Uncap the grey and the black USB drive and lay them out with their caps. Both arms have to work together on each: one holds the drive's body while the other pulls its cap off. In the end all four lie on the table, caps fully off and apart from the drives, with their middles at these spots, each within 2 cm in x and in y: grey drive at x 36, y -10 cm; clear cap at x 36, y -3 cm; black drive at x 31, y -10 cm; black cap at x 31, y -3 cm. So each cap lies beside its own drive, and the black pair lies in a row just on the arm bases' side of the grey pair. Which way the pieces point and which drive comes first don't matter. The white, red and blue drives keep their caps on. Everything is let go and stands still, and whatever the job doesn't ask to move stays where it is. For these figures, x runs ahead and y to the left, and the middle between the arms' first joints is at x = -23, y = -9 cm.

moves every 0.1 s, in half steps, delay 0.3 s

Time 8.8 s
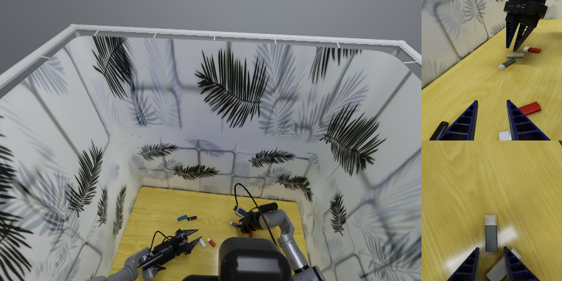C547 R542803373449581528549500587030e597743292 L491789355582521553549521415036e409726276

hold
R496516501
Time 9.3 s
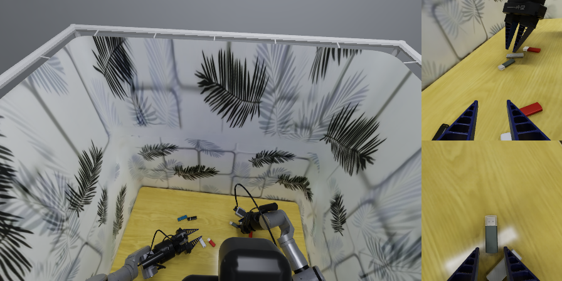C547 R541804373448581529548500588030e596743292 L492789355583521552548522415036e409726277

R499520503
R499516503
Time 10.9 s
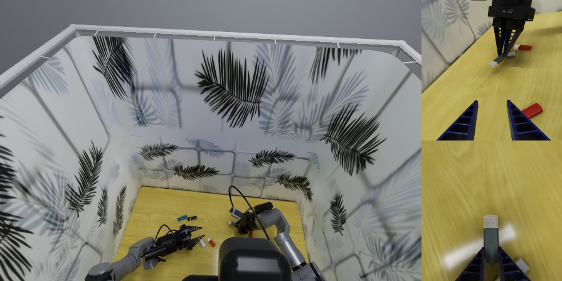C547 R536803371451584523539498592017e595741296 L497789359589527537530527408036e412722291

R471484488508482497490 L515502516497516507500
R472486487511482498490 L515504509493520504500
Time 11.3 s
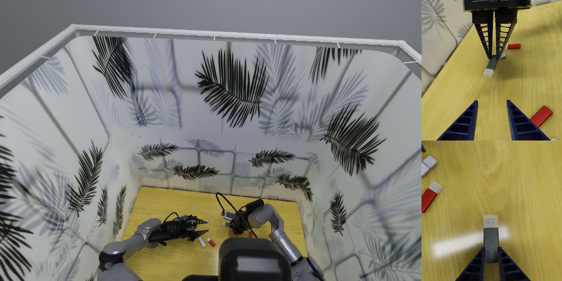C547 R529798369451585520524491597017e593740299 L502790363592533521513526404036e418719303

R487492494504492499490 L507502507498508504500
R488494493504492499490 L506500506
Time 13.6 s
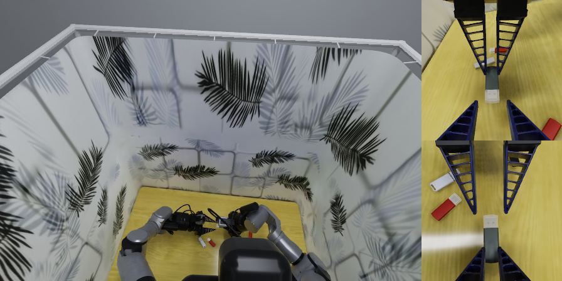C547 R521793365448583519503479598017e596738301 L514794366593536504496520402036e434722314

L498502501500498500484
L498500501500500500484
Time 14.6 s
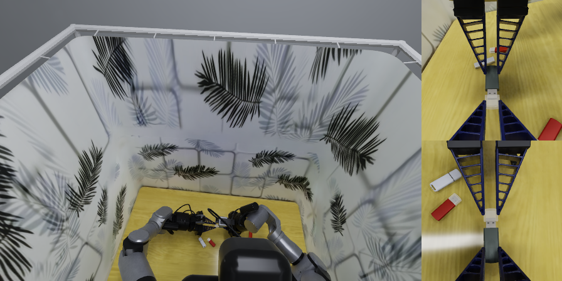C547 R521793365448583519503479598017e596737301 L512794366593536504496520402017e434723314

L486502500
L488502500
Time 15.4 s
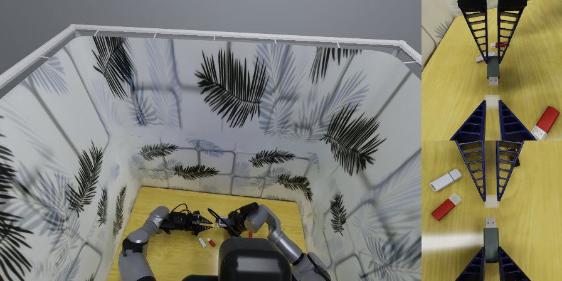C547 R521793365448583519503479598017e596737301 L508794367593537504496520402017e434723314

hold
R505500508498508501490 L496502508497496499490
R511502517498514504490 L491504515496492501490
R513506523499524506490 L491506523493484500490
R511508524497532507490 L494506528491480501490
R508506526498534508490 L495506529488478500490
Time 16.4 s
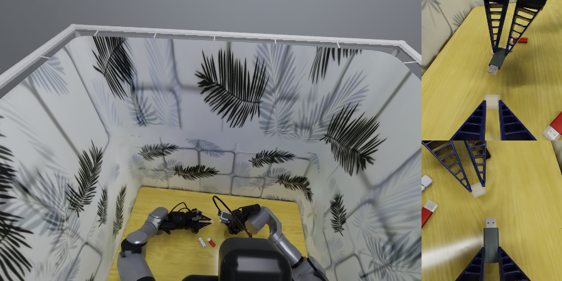C547 R524794372450581531530483594017e595740298 L506796374591538517513513402017e433723313

R510518556497536509490 L503508555489470502490
R509518561498534508490 L506510561491470504490
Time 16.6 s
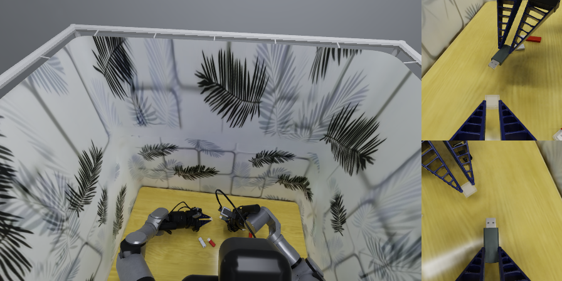C547 R525795377452579537542485589017e593741298 L505797378589540524522509403017e432723313

R506520561498532508490 L507510565491468504490
R508522559498530508490e477486527 L508514564491466504490
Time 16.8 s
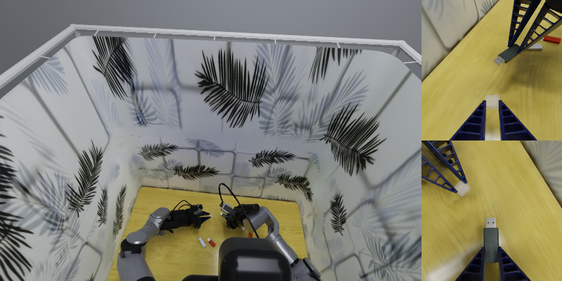C547 R526797382454578542554487583017e590742298 L505798384585542532532506406017e433723313

R507524558498528508490e479482530 L503518560492466505490
R506526553498524508490 L506520553492466505490
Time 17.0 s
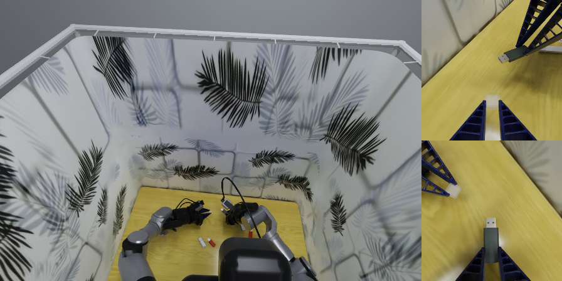C547 R527798388457577547564490576017e587742299 L505800390581544540543503410017e435723314

R502526544497520507490 L506518549494468506490
R503518527499514503490 L507510529497482502490
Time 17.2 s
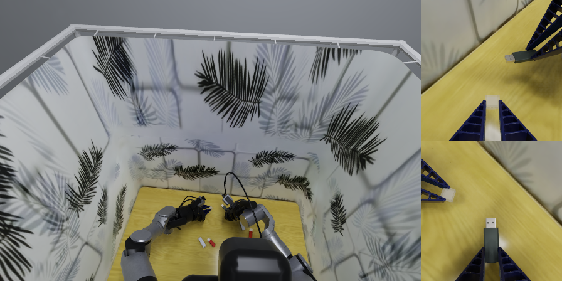C547 R527801394459576551573493568017e584740302 L505802397574547548554501416017e437724315

R502516521499512503490 L509508521497484502490
R500518522499510506490e494482520 L500514526496478505490
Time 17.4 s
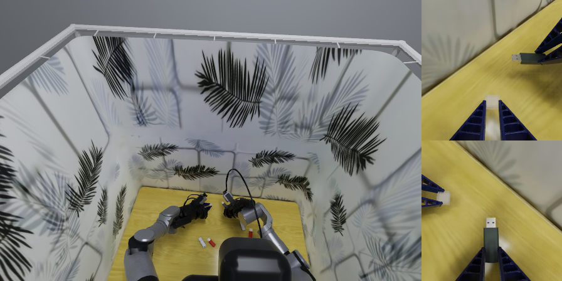C547 R527803399461575554578496562017e581739304 L505804402566550556564500423017e440725316

R502516521501510504490e498480523 L510512519495480503490
R506510513 L508504512498490501490
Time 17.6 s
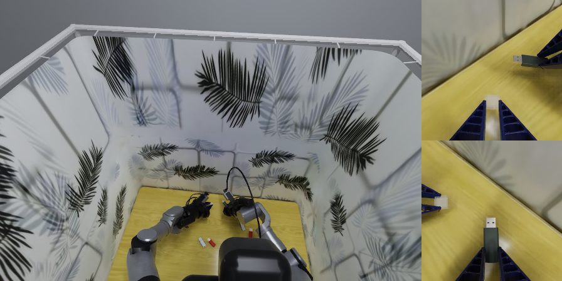C547 R527806402463575555582498557017e578737306 L505806406560552560571500429017e443725317

R502512506 L504504509499494503490
R497510507500502500490 L503510508
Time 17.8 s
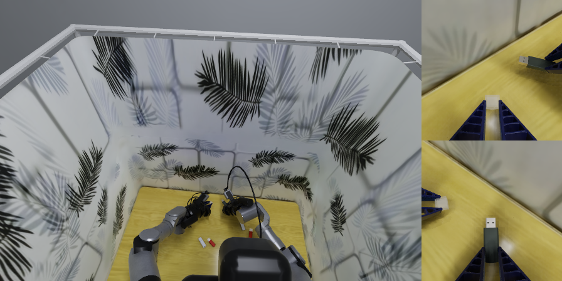C547 R527807404463574556584500555017e578736308 L506807407556554563575500434017e444726317

R496512505 L506510506500496500490
R497510507 L503508508
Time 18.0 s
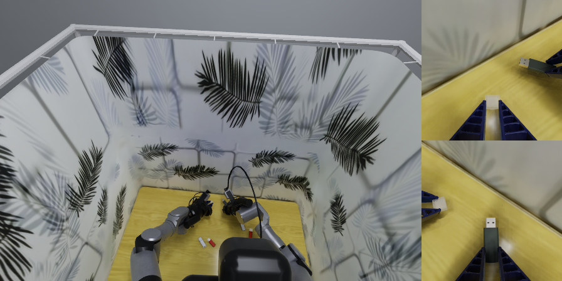C547 R528808405464574557584500554017e577735309 L506808408554554564577500436017e446726317

R500510507e498486516 L499510506498496501490
R499510506e500484514 L499510506
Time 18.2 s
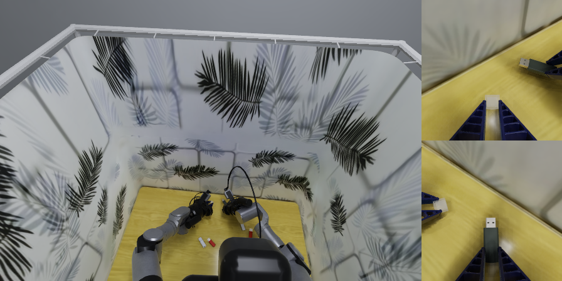C547 R527809405464574557585500553017e576735309 L507809409553555565578500437017e447727317

R504508507501500497490 L503506508
R502504503500502500515 L503502505500498500514
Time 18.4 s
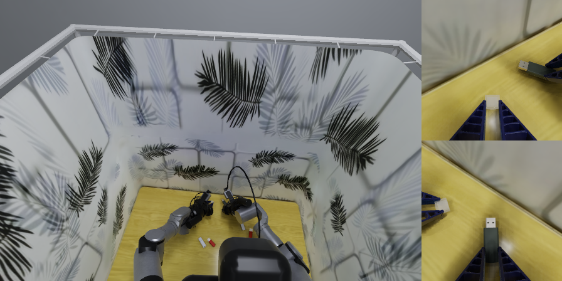C547 R527810406464574557585500553017e575734310 L507810409552555565578500438017e449728317

R498500501500500500515 L499498503500498500514
R500500500500500500512 L503496501500500500512
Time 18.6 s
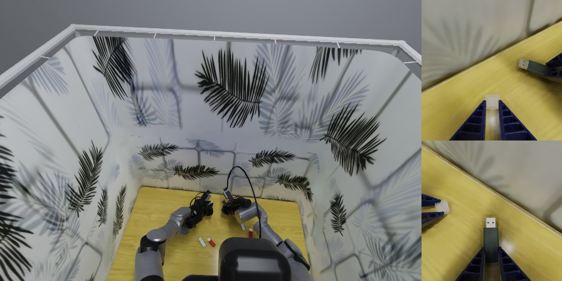C547 R527811407465574557585500552017e575733311 L507811410551556566579500438017e450728317

hold
hold
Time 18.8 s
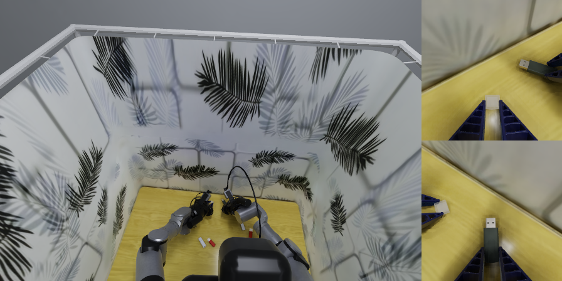C547 R527811407465574557585500552024e575732312 L507812410551556566579500439023e451728317

hold
hold
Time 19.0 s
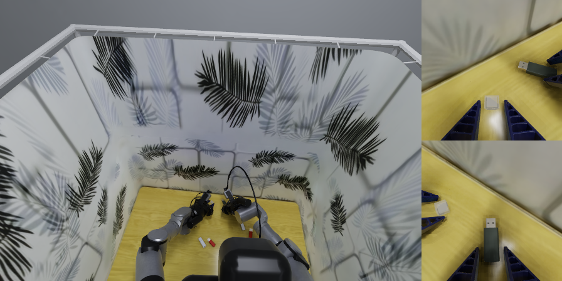C547 R527811407465574557585500552031e575732312 L507812410551556566579500439030e451728317

hold
hold
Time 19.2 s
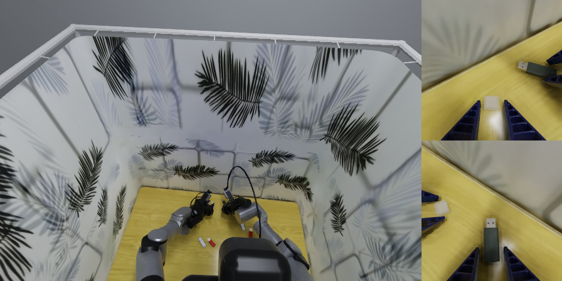C547 R527811407465574557586500552031e575732312 L507811410551556566579500439030e451728317

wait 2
R501492497 L494486494
R500482493 L487470487503500498500
R499480491 L482466480510510493500
R498480489500496500500 L484472475517518489500
R496478483501490497500 L463474469519524492500
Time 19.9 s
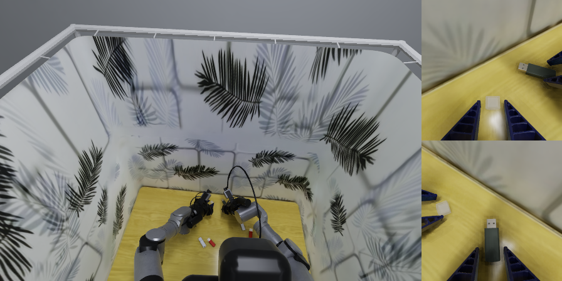C547 R527810407465574557586501552031e576733311 L506809410551555566579501439030e448727317

R496474479498486494500 L452472460517526493500
R489474476498484497506e533488507 L443478456512528500500
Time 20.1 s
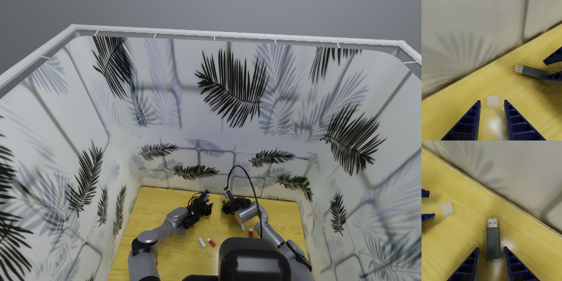C547 R527808406465574557585500552031e578733311 L505805408556550566576502435030e442728315

R490474478501484497506e533486507 L446486454506528506500
R493480483501488494500 L455490465503520508500
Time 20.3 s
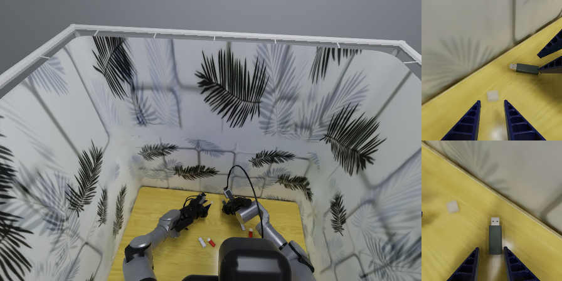C547 R527806404464575556583499555031e581733310 L501802404563544564569505428030e436729311

R487482477499486498500 L458492465499522513500
R488480474499484498500 L454494456493528519500
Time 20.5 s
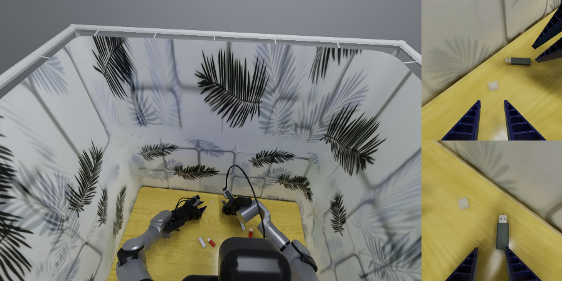C547 R526803401461575553580499560034e584733311 L495800400569542559562507422030e431727309

R496488483501492497500 L465498475495516515500
R491490482501492497500 L476502478493514514500
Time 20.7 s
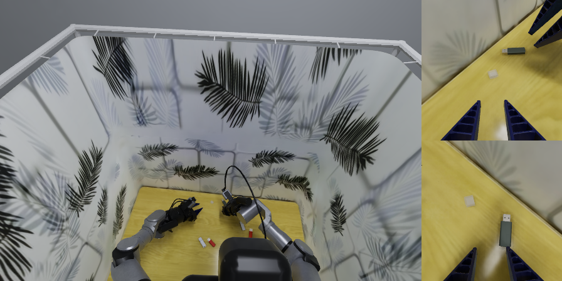C547 R524800399459576551576498565036e587732311 L490799395573545552554510416030e426722309

R492490477499488498500 L472506468487520520500
R489486476500486500500 L457502475487520528500
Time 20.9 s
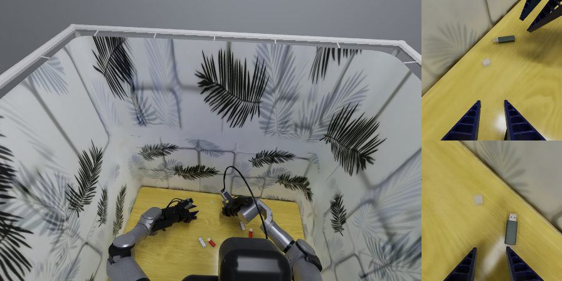C547 R523798397458576550574497567036e588732311 L485798393572551546548512413030e424718310

R492488477502488499500 L467504476485520529500
R490490478500490500500 L476506478483518528500
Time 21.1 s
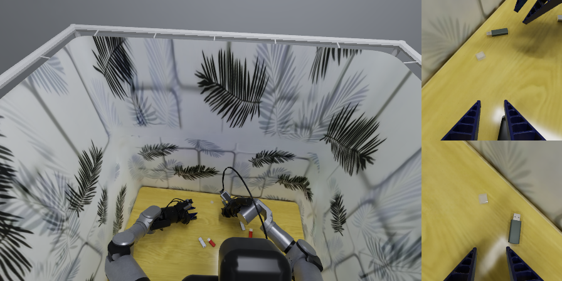C547 R523798395457576548572497569036e589731310 L483799390572556541543510410030e423715311

R490492478500490500500 L477506484484516530500
R496496486500494500500 L486504493492510517500
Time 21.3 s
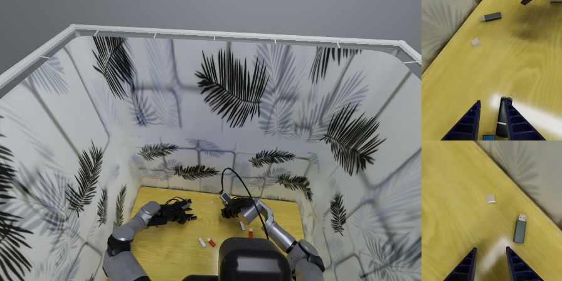C547 R522796393455576546569496573036e590731310 L479800387569565533536509407030e423709314

R496498486500494500500 L490504492491510515500
R496496486500492500500 L485510488487512523500
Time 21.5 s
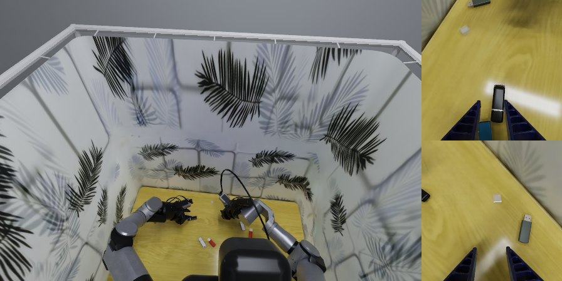C547 R521795391453576545566496575036e592731310 L476800385563574524529506405030e425705317

R495498489 L492502498492510517500
R496498491500496500500 L493504500497504509500
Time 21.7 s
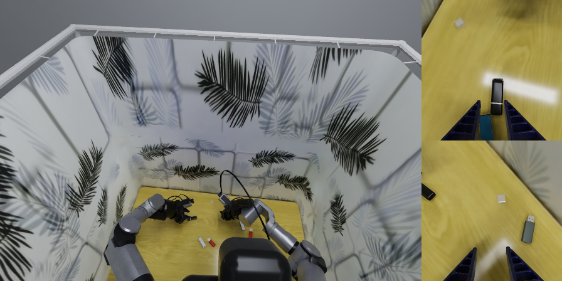C547 R520794390452576544564496576036e592731309 L475801384559578520526505403030e427702320

R497498488502496499500 L491508497496502505500
R497498488502494499500 L495506496498502504500e501512497
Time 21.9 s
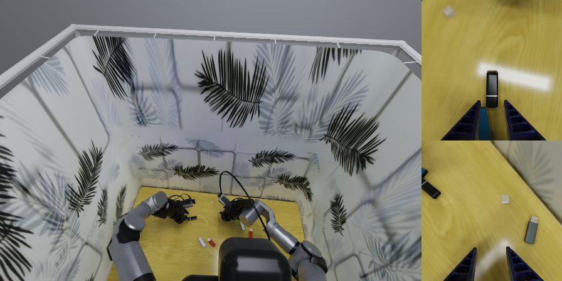C547 R519794389451576543562496578036e593731309 L474801383553583513521502402030e430700322

R497500488500494500500 L493506497499502506500e498512497
R497498488500494500500 L498508494497502502500
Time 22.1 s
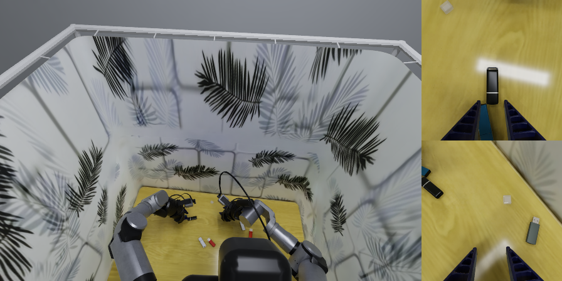C547 R519793388451576543561496579036e593731309 L473802383552585512521501402030e431700323

R496498491 L500506493
R498500494 L498506497
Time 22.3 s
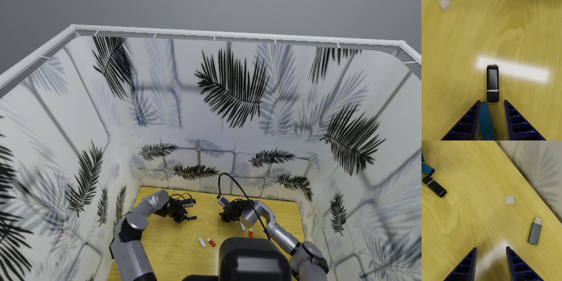C547 R518793387450576542560495580036e594731309 L473802383550586511520501402030e431701323

L496504498
hold
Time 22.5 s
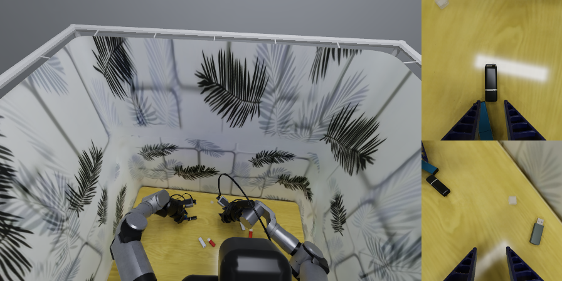C547 R518793386449575541558495581036e594731309 L473803382550586510519500402030e431702323

hold
hold
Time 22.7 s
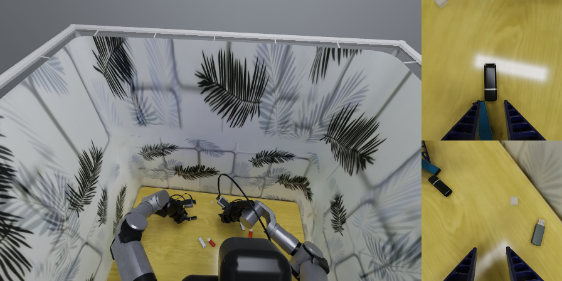C547 R518792385449575541558495581036e595731308 L472803382550586510519500402030e431702323

hold
hold
